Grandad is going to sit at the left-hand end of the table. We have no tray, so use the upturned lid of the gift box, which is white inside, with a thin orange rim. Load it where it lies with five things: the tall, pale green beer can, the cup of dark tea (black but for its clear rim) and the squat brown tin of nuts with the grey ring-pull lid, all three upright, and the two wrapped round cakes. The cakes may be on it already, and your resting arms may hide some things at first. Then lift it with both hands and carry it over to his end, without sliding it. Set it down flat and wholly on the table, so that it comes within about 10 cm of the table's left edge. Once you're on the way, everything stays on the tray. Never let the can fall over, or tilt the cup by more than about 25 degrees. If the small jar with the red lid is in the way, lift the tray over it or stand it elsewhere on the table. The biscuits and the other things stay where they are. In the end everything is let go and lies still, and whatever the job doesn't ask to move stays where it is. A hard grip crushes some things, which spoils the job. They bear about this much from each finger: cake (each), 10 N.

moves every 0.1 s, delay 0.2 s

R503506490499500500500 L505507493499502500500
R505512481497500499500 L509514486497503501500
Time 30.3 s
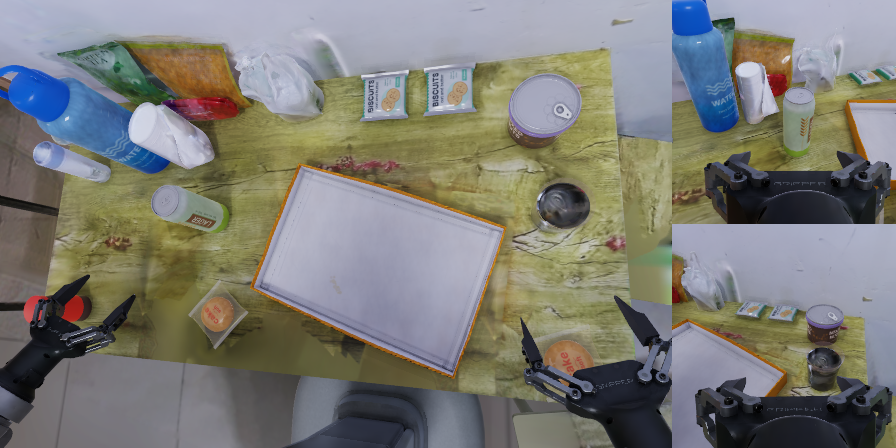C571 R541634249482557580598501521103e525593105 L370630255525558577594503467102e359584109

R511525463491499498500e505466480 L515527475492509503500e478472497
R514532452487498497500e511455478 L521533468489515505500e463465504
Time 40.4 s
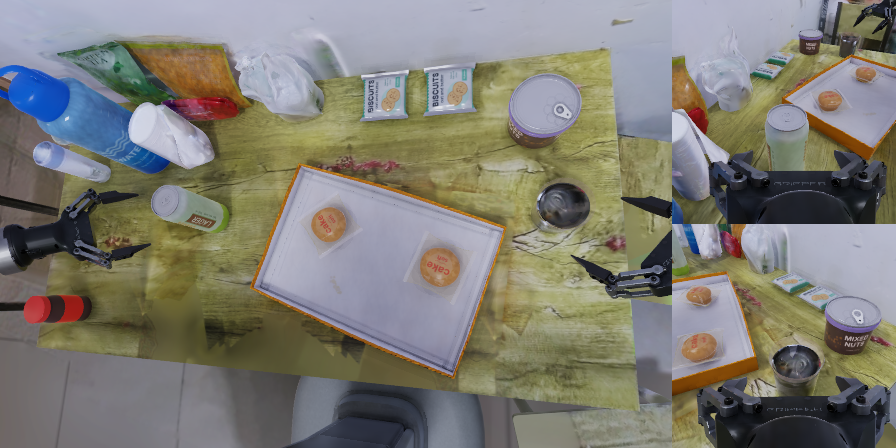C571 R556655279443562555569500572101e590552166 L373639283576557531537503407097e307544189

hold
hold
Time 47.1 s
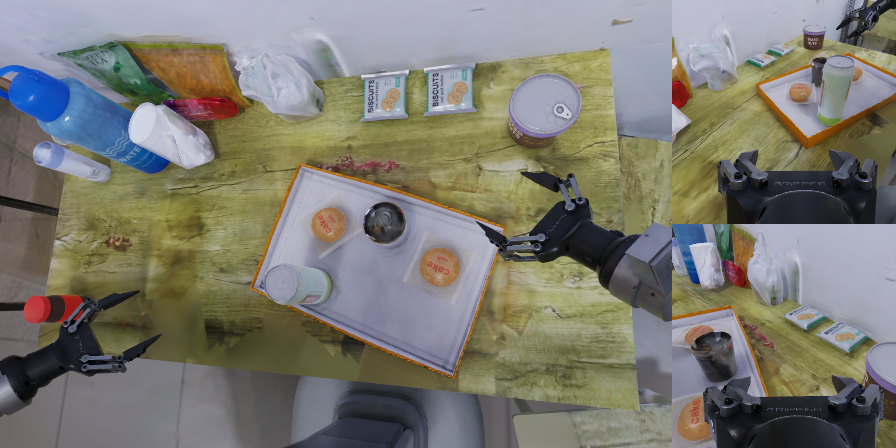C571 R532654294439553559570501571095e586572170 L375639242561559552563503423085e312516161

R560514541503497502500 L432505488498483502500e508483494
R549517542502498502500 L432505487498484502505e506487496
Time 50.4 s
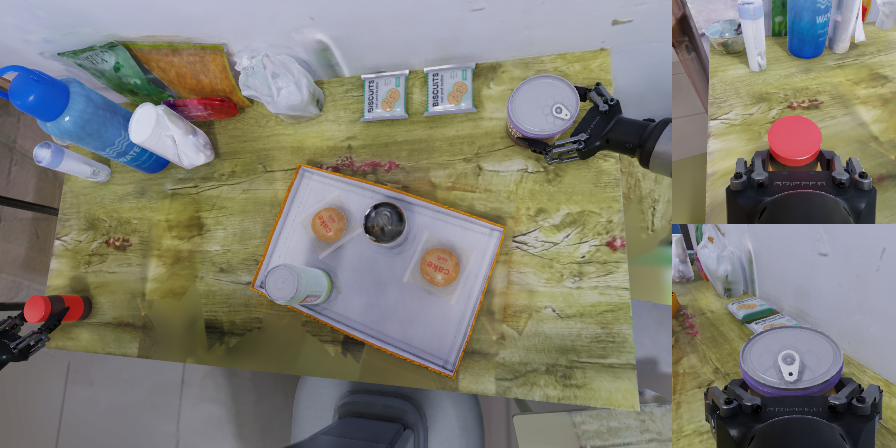C571 R543671331432546556564500577092e561595212 L304661245522565573595503469057e309530160

hold
hold
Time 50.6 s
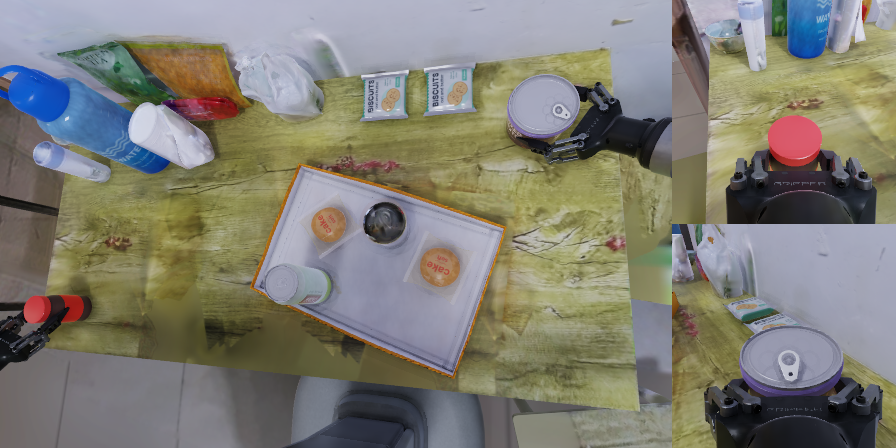C571 R543671331432546556564500577092e561595212 L304661245522565573595503469057e309530160

hold
hold
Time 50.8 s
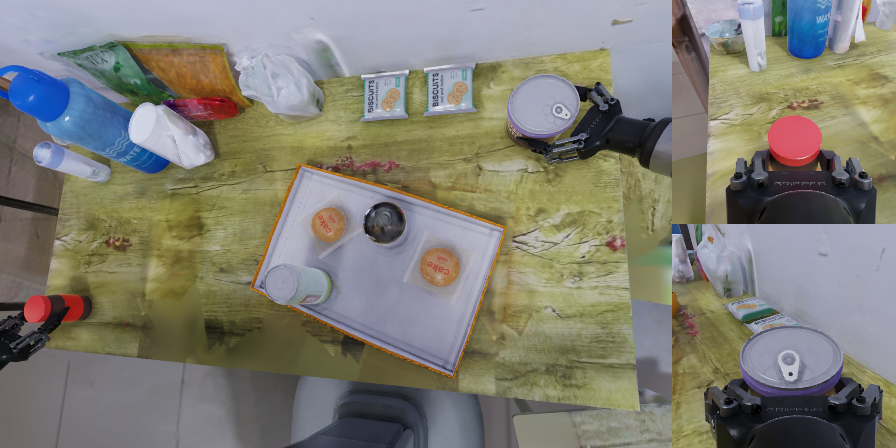C571 R543671331432546556564500577092e561595212 L304661245522565573595503469057e309530160

R497492497 L503494502
R495484494 L507488504
R485474482 L521484514
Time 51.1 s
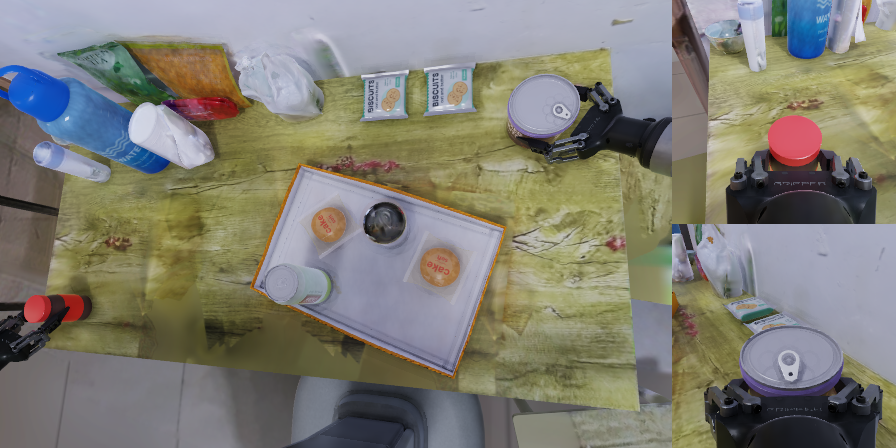C571 R543671330432547556564500577092e563595211 L304660245522566572595503468057e309529159

R476469474501497501490 L533486522
R466470462501494501490 L546489530
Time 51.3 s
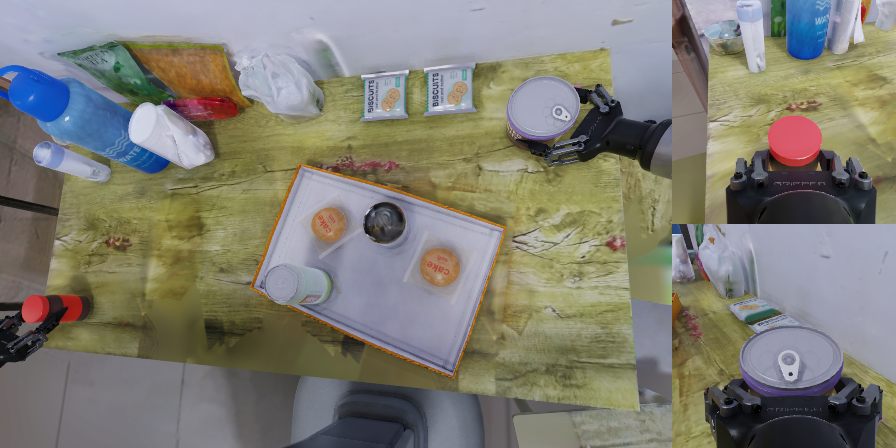C571 R542667328433547557565500576092e567594204 L306658246520566572595504469057e310528157

R462470461502494501490 L550491532
R461472457501494500490 L554493533501502498490
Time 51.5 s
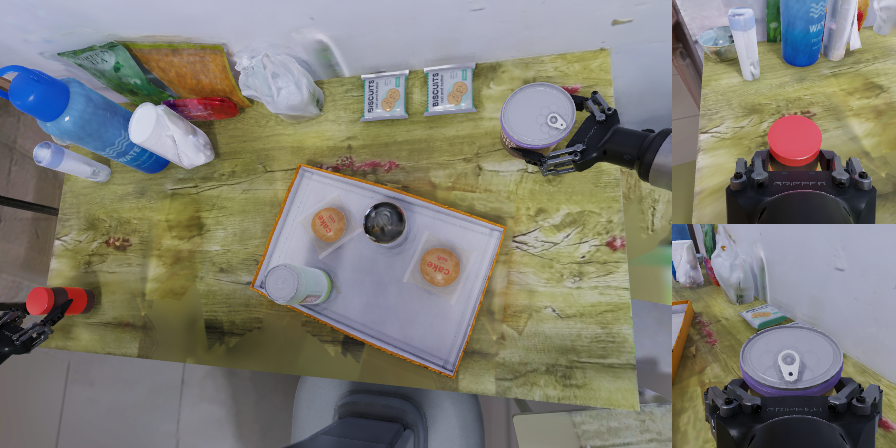C571 R536662321431547555562500578092e572592196 L313656252520566572595504469057e310528157

R460474456501493500490 L555494533501503498490
R460474456501493501490e512486466 L553495534e495507523
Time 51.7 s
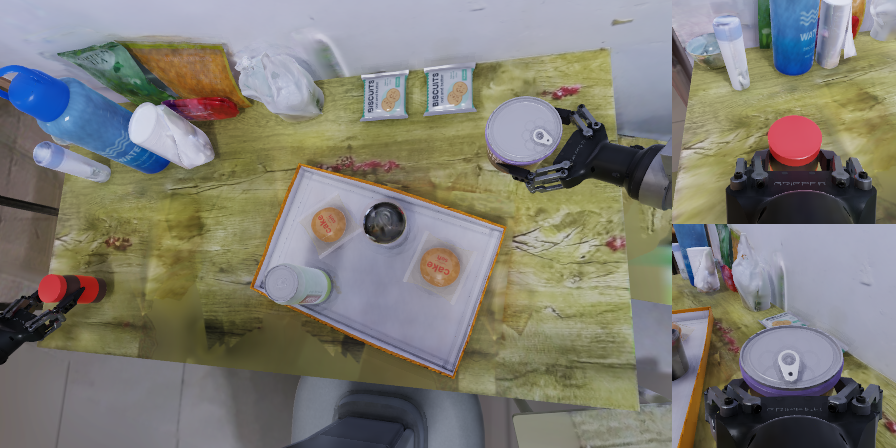C571 R529658312430547553560500580092e576589188 L323655258521566572595504469057e309528158

R460476456500493501490e510486470 L553494535e495508526
R459478457501493501490 L554496532501503499490
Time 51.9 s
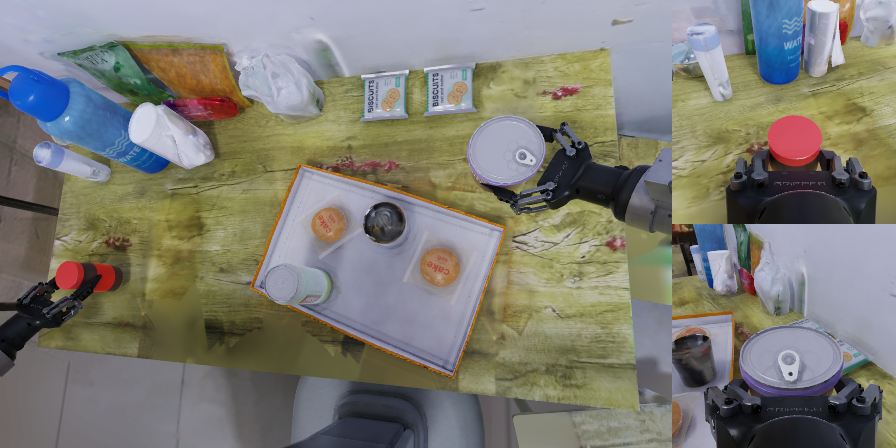C571 R522653304427547550556500583092e579586181 L332655265521566572595504468057e308530162

R459479457501493501490 L553496532501503499490
R457483456500492501490 L551495534
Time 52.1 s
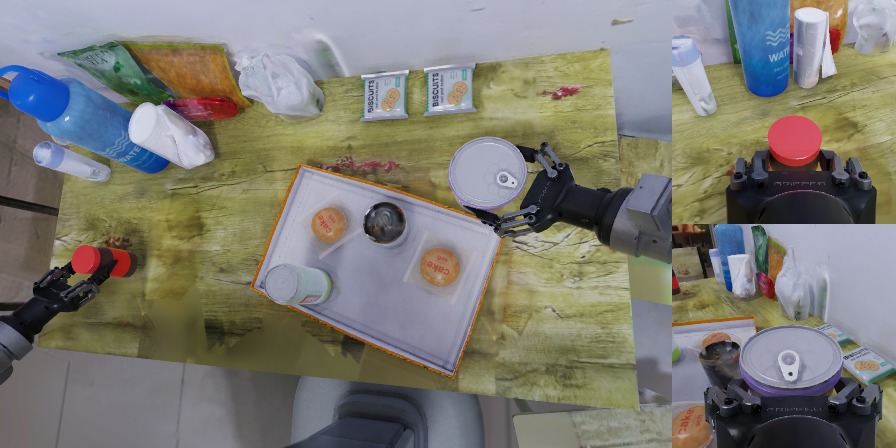C571 R515649296425547547553500585092e581583176 L342655271522566572594504467057e307532168

R457484456500492500490 L552493535
R456487457501493501490 L551494534501502499490
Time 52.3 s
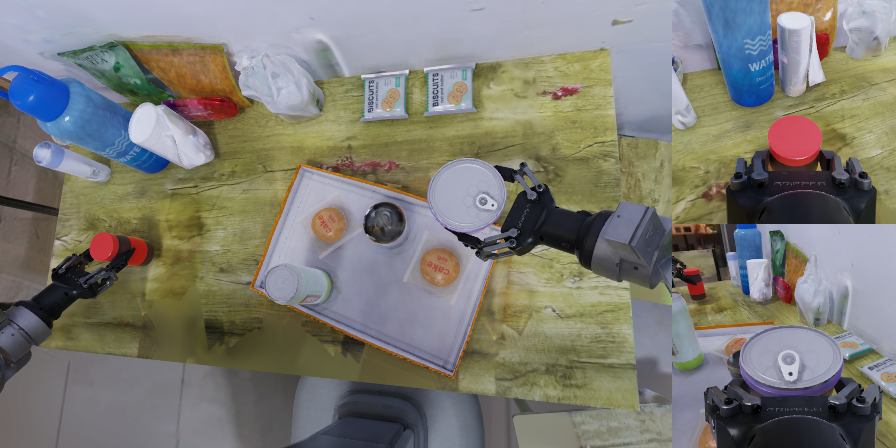C571 R507647287423547543548500587092e583578172 L352655278523566571594504466057e306536173

R454490457501493501490e502493487 L551494534501503499490
R453497458500493501490e498502489 L549494536
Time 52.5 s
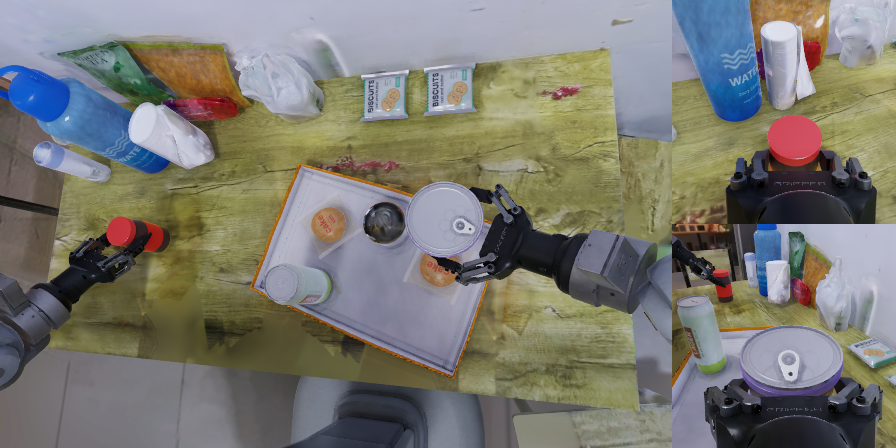C571 R499644279421547540545499589092e584575169 L361655284524566571594504465057e306540180

R452499461500493501490 L549494536
R454508467500494501490 L548495537502502499490
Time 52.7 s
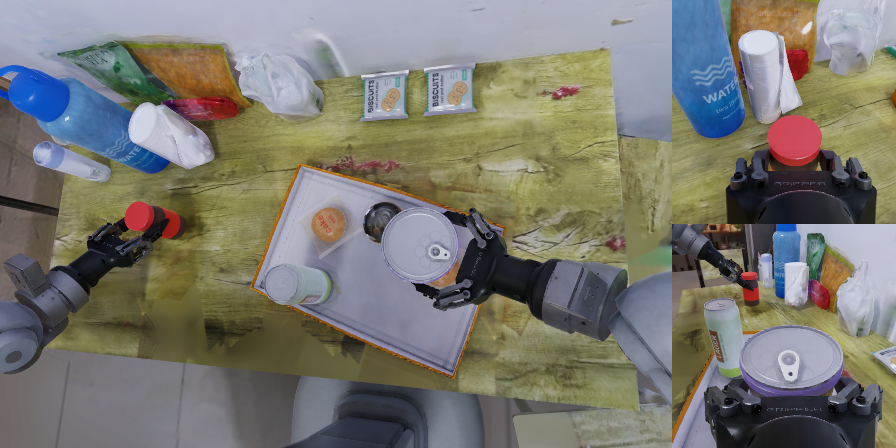C571 R490645271420547536541499591092e584575167 L371655291524566571593504465057e307544188

R457516473500494502490 L545495539
R465528483499495502490 L541496541e514528537
